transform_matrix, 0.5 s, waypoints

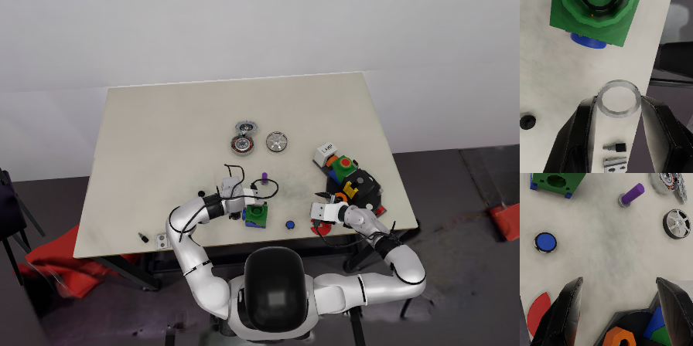R 291 -167 145, 56 58 -60, 81 -21 55, 60. L 283 93 120, -3 1 -100, -99 -12 3, 32. Camera -100 35 1049, 49 -3 -87, -5 -100 0
right matrix: -0.193 0.807 0.558 0.291 0.790 -0.209 0.576 -0.167 0.582 0.552 -0.597 0.145; gripper: 0.060
left matrix: 0.122 -0.992 -0.032 0.283 -0.992 -0.123 0.014 0.093 -0.018 0.030 -0.999 0.120; gripper: 0.032

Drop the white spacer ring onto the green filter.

right matrix: -0.194 0.807 0.558 0.291 0.790 -0.209 0.577 -0.167 0.582 0.552 -0.597 0.146
left matrix: 0.105 -0.994 0.000 0.302 -0.994 -0.105 0.006 0.041 -0.006 0.000 -1.000 0.135; gripper: 0.018
